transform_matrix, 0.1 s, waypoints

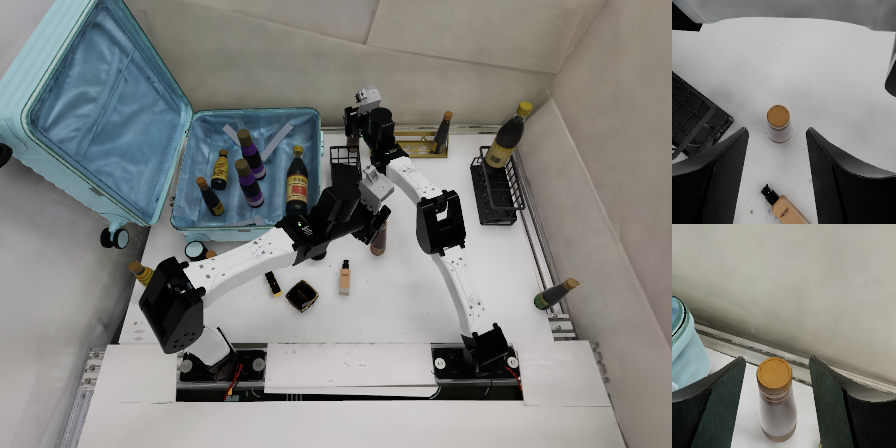R 703 -27 145, 93 37 -6, 38 -93 0, 54. L 295 -65 210, 55 -70 -45, -79 -62 0, 48. Camera -151 26 953, 50 0 -87, -1 -100 -1
right matrix: 0.051 0.376 0.925 0.703 0.022 -0.927 0.375 -0.027 0.998 0.001 -0.056 0.145; gripper: 0.054
left matrix: 0.275 -0.786 0.554 0.295 -0.354 -0.618 -0.702 -0.065 0.894 -0.003 -0.449 0.210; gripper: 0.048

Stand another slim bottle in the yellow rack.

right matrix: 0.065 0.362 0.930 0.702 0.025 -0.932 0.361 -0.028 0.998 0.000 -0.069 0.142; gripper: 0.012
left matrix: 0.278 -0.785 0.554 0.294 -0.357 -0.620 -0.699 -0.065 0.892 -0.003 -0.453 0.210
